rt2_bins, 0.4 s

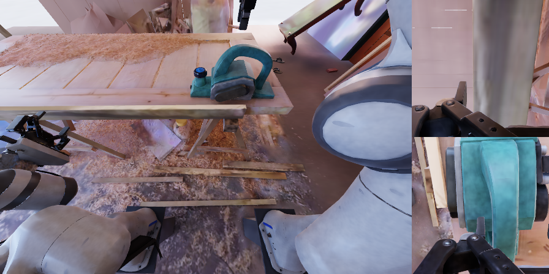R 527 -83 1049, 2 0 -100, 100 -6 2, 62. L 367 627 801, 100 6 -3, -3 0 -100, 87. Camera 67 14 1158, 53 2 -85, 2 -100 -1

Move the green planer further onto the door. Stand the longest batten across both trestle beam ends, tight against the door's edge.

0 128 128 128 128 128 128 74 123 129 128 128 128 128 0
